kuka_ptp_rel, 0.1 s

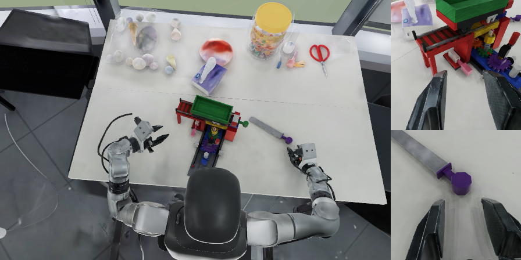R joints -31 -81 64 24 85 -16 23, 324 -331 31, 82 23 -52, 28 -96 3, 35. L joints -17 39 28 -29 -17 56 -66, 295 164 156, 62 -70 -36, -75 -67 0, 33. Camera -41 37 993, 39 2 -92, 9 -100 2

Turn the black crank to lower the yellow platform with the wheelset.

R: GRIP(35.3)
L: PTP_REL {A1 0.43, A2 -2.60, A3 -2.27, A4 -1.57, A5 0.35, A6 -0.96, A7 1.59}
L: GRIP(30.7)
